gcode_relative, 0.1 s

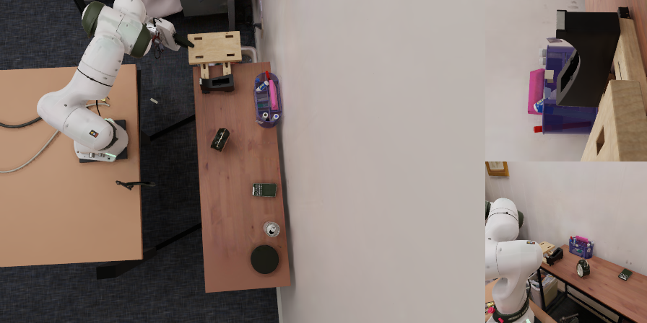R 359 409 37, 83 -56 0, 0 0 -100, 20. Camera 510 -334 1456, 2 14 -99, 100 -9 1

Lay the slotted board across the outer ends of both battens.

G91 G1 X0.1 Y-0.3 Z-0.9 A0.0 B0.0 C0.0 S0.0
